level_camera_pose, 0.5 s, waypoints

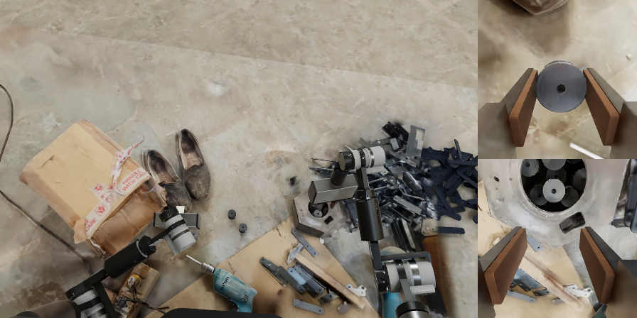R 312 1268 464, 2 100 -10, 98 0 17, 37. L -185 1353 422, 1 98 20, 100 -1 -1, 30. Camera 1445, 1 89 45, 100 -1 0
R578817366502600490598500517037 L454838356501598520600499499030

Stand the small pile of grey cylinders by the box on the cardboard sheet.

L484839359511598517584500446019
